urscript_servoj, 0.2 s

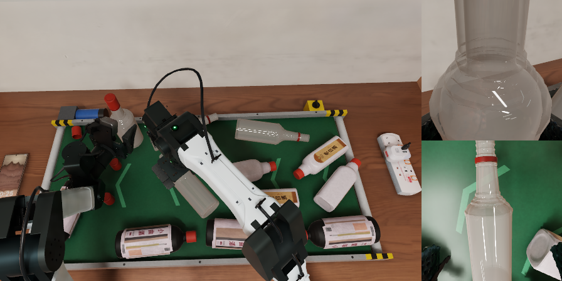R joints 40 129 127 -78 1 -1, 370 50 160, 14 10 -98, 65 -76 2, 94. L joints 6 116 49 59 29 4, 516 230 149, 92 -37 -11, -38 -92 -3, 66. Camera 78 -37 843, 48 1 -88, -1 -100 -2
servoj([0.6946, 2.2447, 2.2222, -1.3682, 0.0103, -0.0247]) # right
rq_move(2) # right
servoj([0.0988, 2.0202, 0.8598, 1.0369, 0.4981, 0.0737]) # left
rq_move(78) # left

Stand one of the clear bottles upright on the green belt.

servoj([0.6944, 2.2449, 2.2124, -1.3648, 0.0092, -0.0201]) # right
rq_move(0) # right
servoj([0.0933, 2.0278, 0.8220, 1.0511, 0.5034, 0.0624]) # left
rq_move(187) # left
